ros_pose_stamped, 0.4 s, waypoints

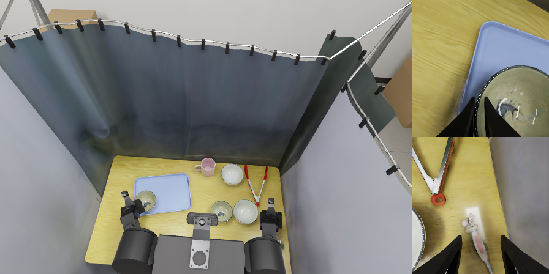R 290 -341 104, 57 -30 -76, -14 -95 28, 45. L 307 357 69, 66 14 -74, 41 -89 20, 11. Camera -137 -8 1357, 57 2 -82, 7 -100 2
right_pose: {position: {x: 0.2900, y: -0.3414, z: 0.1037}, orientation: {x: 0.938, y: -0.022, z: 0.310, w: 0.154}}
right_gripper: {position: 0.0449}
left_pose: {position: {x: 0.3075, y: 0.3568, z: 0.0691}, orientation: {x: 0.904, y: 0.231, z: 0.359, w: 0.016}}
left_gripper: {position: 0.0109}

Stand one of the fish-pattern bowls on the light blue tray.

right_pose: {position: {x: 0.2904, y: -0.3410, z: 0.1033}, orientation: {x: 0.936, y: -0.019, z: 0.316, w: 0.151}}
right_gripper: {position: 0.0445}
left_pose: {position: {x: 0.3033, y: 0.3573, z: 0.0608}, orientation: {x: 0.909, y: 0.228, z: 0.350, w: 0.014}}
left_gripper: {position: 0.0308}
